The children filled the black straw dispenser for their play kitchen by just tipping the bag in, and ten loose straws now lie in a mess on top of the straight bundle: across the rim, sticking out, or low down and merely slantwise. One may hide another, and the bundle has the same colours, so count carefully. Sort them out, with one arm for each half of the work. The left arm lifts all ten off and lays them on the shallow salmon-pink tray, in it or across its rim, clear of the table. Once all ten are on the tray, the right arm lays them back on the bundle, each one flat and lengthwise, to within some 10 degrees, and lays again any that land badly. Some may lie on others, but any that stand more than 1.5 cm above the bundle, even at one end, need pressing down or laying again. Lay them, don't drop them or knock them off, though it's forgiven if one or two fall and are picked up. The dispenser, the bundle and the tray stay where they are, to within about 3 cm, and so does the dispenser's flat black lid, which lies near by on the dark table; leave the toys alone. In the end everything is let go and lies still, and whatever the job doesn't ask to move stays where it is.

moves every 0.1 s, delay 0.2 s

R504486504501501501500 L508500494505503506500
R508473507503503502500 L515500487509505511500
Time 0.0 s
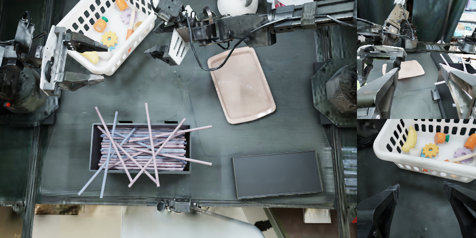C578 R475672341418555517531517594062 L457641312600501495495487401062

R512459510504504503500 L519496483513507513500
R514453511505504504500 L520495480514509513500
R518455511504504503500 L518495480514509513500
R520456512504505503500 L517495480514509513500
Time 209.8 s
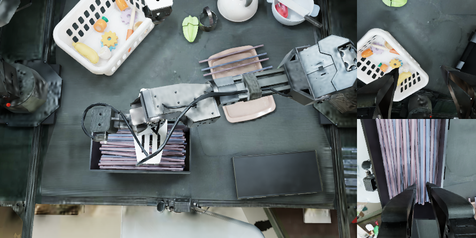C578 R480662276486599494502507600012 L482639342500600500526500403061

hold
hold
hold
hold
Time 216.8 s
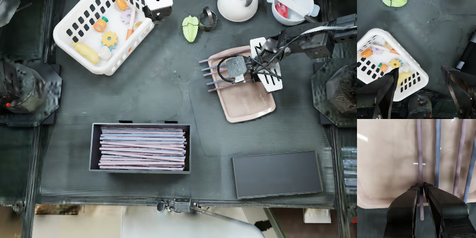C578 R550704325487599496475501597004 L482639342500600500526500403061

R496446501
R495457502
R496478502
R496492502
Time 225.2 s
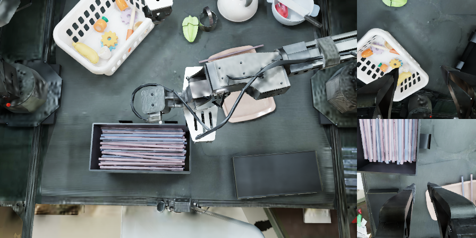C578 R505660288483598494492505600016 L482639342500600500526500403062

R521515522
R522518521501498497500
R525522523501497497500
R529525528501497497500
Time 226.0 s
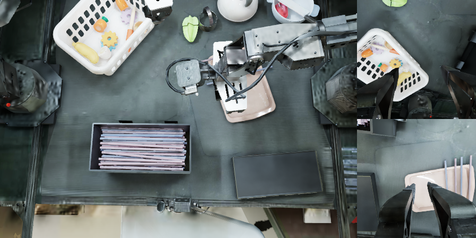C578 R520665304482598495486502599016 L482639342500600500526500403062

R521526520500499497500
R520529518500498496500
R522533519500497496500
R526538523500498496500
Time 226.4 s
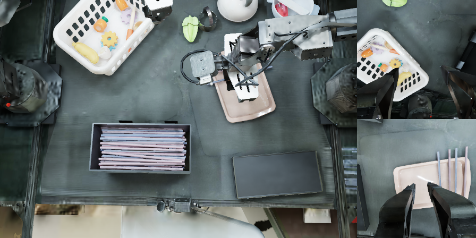C578 R526671311481598495482501598016 L482639342500600500526500403062

R520530517500500497500
R520531516500499497500
R522535517500497497500
R525538520500498496500
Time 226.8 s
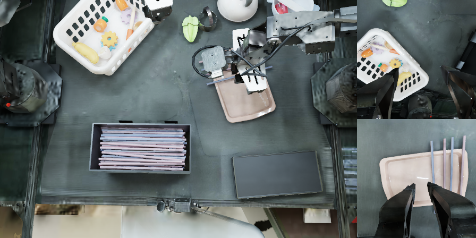C578 R532679318480598496479500598016 L482639342500600500526500403062

R521531516499500496500
R519528511499500496500
R518526510499499496500
R517526510499499496500
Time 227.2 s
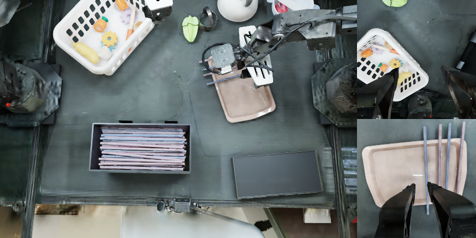C578 R537686324480598497477499597016 L482639342500600500526500403062

R515523508499499496500
R515522506498500495500
R514521504498500495500
R513521503498500495500
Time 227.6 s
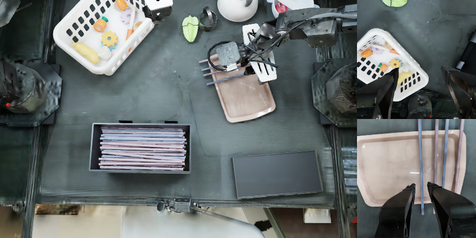C578 R540690328479598497475498597016 L482639342500600500526500403062

R513521502498500495500
R514521502498500495500
R514521502498500495500
R512519501498500495500
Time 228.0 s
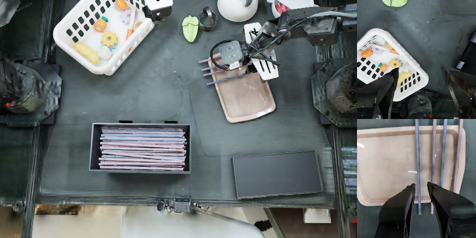C578 R541692329478598497474497596016 L482639342500600500526500403062

R511517500498501494500
R510516498498501494500
R510516498498501494500
R509515498497500494500
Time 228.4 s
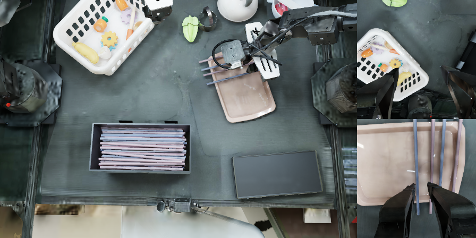C578 R542693330478598497474497596016 L482639342500600500526500403062

R509515498497500494500
R507511498498501496500
R506508498
R502503499
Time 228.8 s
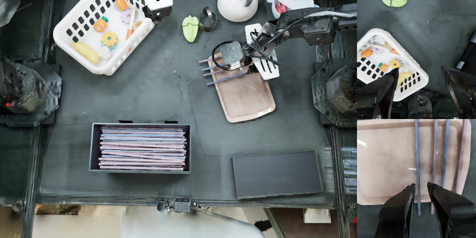C578 R544696330482598496474500597016 L482639342500600500526500403062

hold
hold
hold
hold
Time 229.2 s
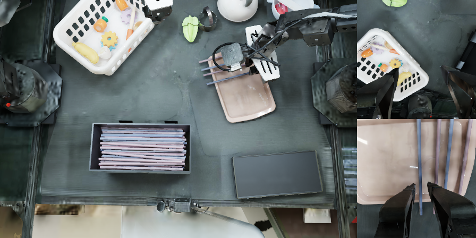C578 R544697330483598495474500597016 L482639342500600500526500403062

R500512500
R501524500
R501524501
R501518501
R501509500
R501503500
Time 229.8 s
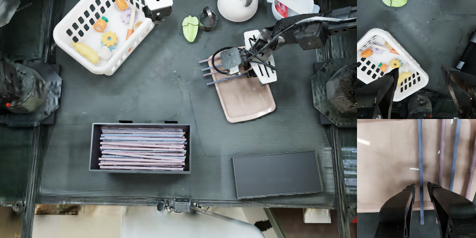C578 R545704330483598495474500597016 L482639342500600500526500403062

hold
R501499501
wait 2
R500499501500500500484
R500499501500500500484
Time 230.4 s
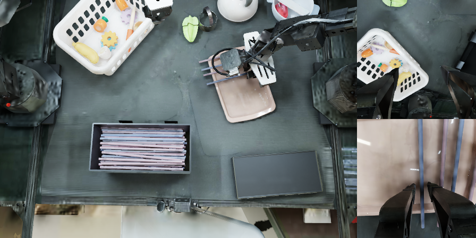C578 R545705330483598495475501597016 L482639342500600500526500403062

R500493501501500500495
R499487501
R498465500
R495445501
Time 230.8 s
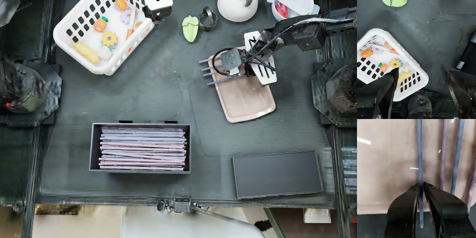C578 R546704330485599495474501597004 L482639342500600500526500403062

R495456501
R495477501
R496491501
R495494501
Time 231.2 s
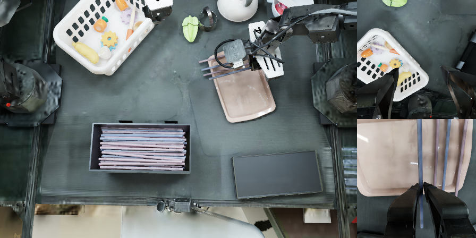C578 R546691330485599495474501597004 L482639342500600500526500403062

R495495501
R494495501
R496496500
R497497500
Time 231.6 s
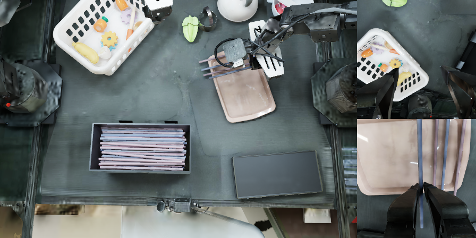C578 R546690330484599496475500597004 L482639342500600500526500403062

hold
hold
hold
hold
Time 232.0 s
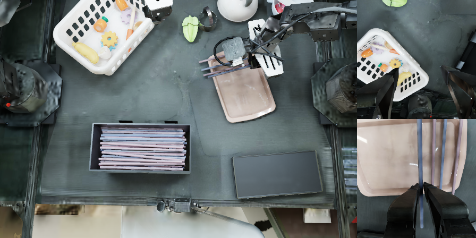C578 R545690330484599496475500597004 L482639342500600500526500403062

R490495490499502500497
R479489481498504500497
R481491481
R480491480499501499497
R477489479499502499497
R473487475498502499497
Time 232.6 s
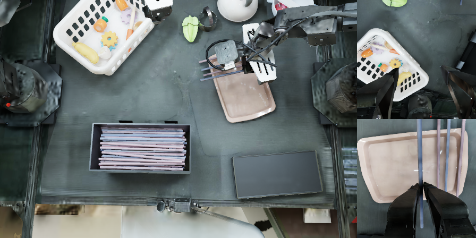C578 R538686325483598495480501598004 L482639342500600500526500403062

R480491481
R479491482499501499497
R476489480499503499497
R472486475
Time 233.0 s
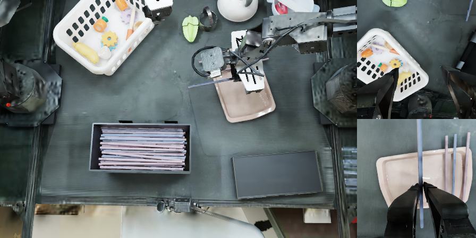C578 R530681317483598494483503598004 L482639342500600500526500403062

R478489481499501500497
R478490481499501499497
R474487480499503499497
R471485476499503500497
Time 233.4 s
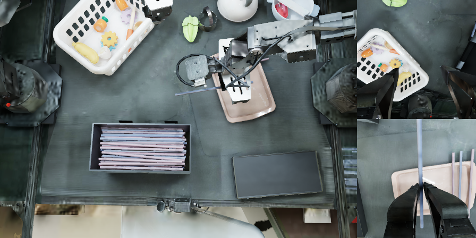C578 R521676310483598493486504599004 L482639342500600500526500403062

R478489480
R478489481499501500497
R474487480499502499497
R471485477499503499497
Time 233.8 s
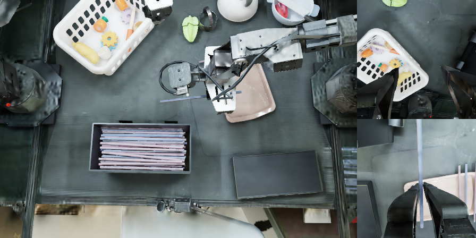C578 R513672302483598493489505599004 L482639342500600500526500403062

R478488481
R477488481499501500497
R473486480499502500497
R470485477499503500497
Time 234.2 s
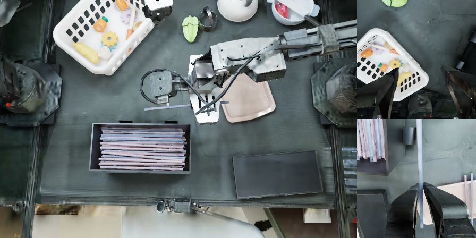C578 R504667295483598492493507600004 L482639342500600500526500403062

R477488481
R477488481499501501497
R474487479499502500497
R470486476499503500497
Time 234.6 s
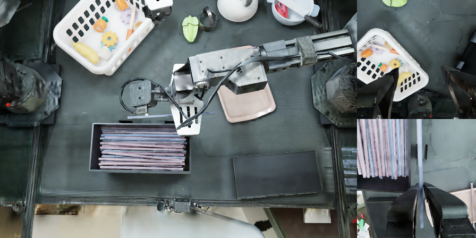C578 R495663288483598491496508600004 L482639342500600500526500403062

R477489479
R477493478499501502497
R474496475499502502497
R471497472499502502497
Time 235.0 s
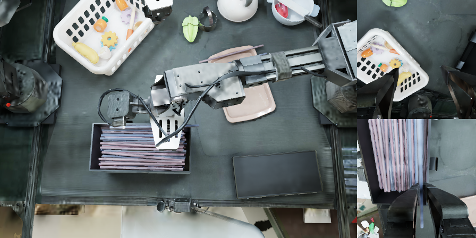C578 R485660280483598491500509600004 L482639342500600500526500403062

R481497479
R490509483
R494521484
R495520487500500500497
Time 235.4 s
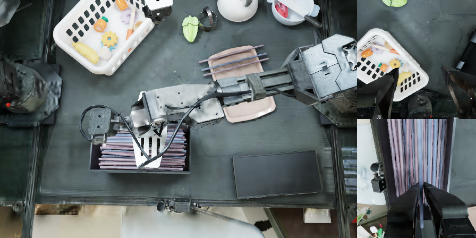C578 R478661272482598490502511599004 L482639342500600500526500403062

R502520490
R505519494
R505512498
R503498500
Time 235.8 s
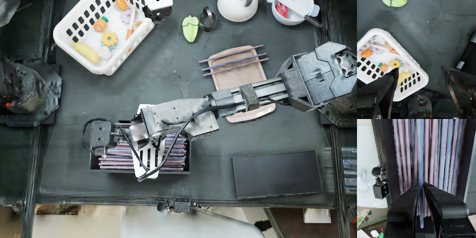C578 R478671268484598490502510599004 L482639342500600500526500403062

R503495499
R503495500
R502495499500500500514
R502495499500500500509
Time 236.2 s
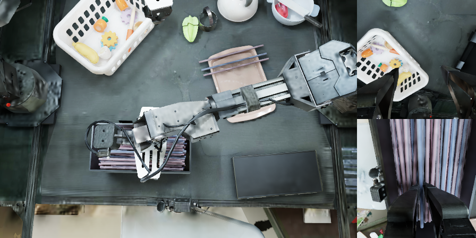C578 R478672268483598490502511599004 L482639342500600500526500403062

R502489501500500500505
R502484502
R502472503
R502462504
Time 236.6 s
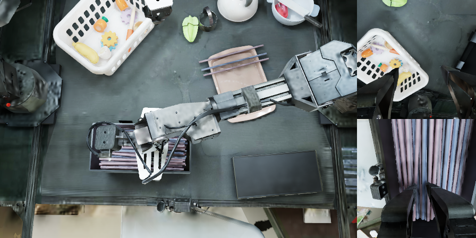C578 R480671268485598491502510599012 L482639342500600500526500403062

R501469503
R499480503
R498488502
R497490503
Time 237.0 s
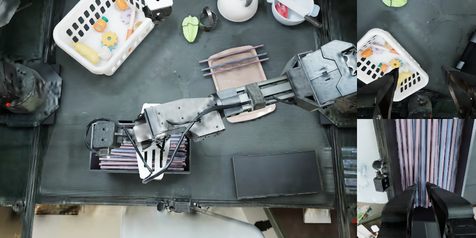C578 R481664269485598491502510600012 L482639342500600500526500403062

R497490502
R498491502
R498492502
R499495501
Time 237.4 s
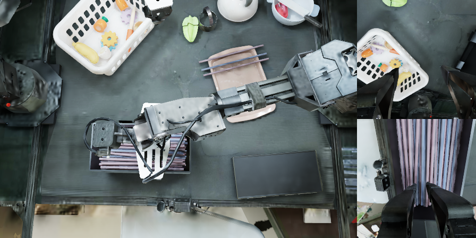C578 R481663268484598490502510599012 L482639342500600500526500403062

R499498501
R499499502
hold
hold
